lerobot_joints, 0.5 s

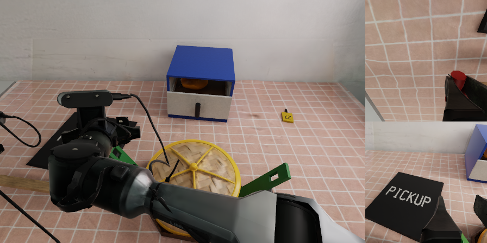R joints 70 141 -133 -63 64 81, 373 189 177, 88 10 -46, 11 -99 -1, 46. L joints 29 117 -93 6 73 34, 338 511 67, -10 8 -99, -13 -99 -7, 20. Camera 15 33 510, 74 -1 -67, -1 -100 1
{"right_j1.pos": 69.8, "right_j2.pos": 141.1, "right_j3.pos": -132.7, "right_j4.pos": -62.6, "right_j5.pos": 63.9, "right_j6.pos": 81.3, "right_grip.pos": 46, "left_j1.pos": 29.0, "left_j2.pos": 117.3, "left_j3.pos": -92.6, "left_j4.pos": 6.0, "left_j5.pos": 72.8, "left_j6.pos": 33.6, "left_grip.pos": 20}

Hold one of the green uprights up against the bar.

{"right_j1.pos": 69.8, "right_j2.pos": 140.8, "right_j3.pos": -129.4, "right_j4.pos": -64.0, "right_j5.pos": 62.5, "right_j6.pos": 84.6, "right_grip.pos": 46, "left_j1.pos": 29.2, "left_j2.pos": 116.8, "left_j3.pos": -93.1, "left_j4.pos": 5.6, "left_j5.pos": 73.6, "left_j6.pos": 34.1, "left_grip.pos": 0}
